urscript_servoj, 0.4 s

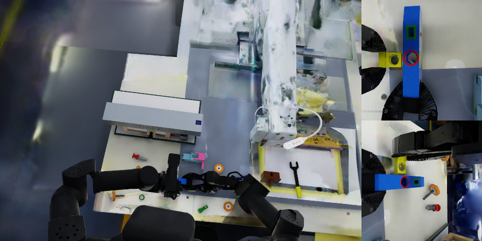R joints -26 -40 72 -66 -25 -26 39, 318 -51 25, 3 88 -47, 100 -3 0, 26. L joints -47 26 -89 -98 132 14 77, 261 3 38, -4 -1 -100, -3 -100 1, 25. Camera 62 -41 1441, 37 2 -93, 9 -100 1
servoj([-0.4557, -0.6997, 1.2498, -1.1553, -0.4354, -0.4496, 0.6870]) # right
rq_move(192) # right
servoj([-0.8167, 0.4566, -1.5601, -1.7187, 2.3102, 0.2513, 1.3502]) # left
rq_move(193) # left

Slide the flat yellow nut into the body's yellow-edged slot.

rq_move(209) # right
servoj([-0.8712, 0.4505, -1.6036, -1.6961, 2.3405, 0.2453, 1.3248]) # left
rq_move(210) # left
